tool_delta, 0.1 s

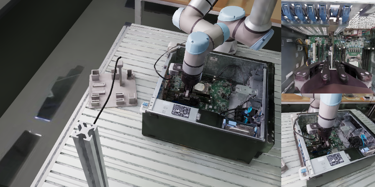R 207 919 757, 1 100 1, 28 -1 96, 16. Camera 998, 1 76 65, 100 -1 0

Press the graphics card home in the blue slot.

R500500501500500500487
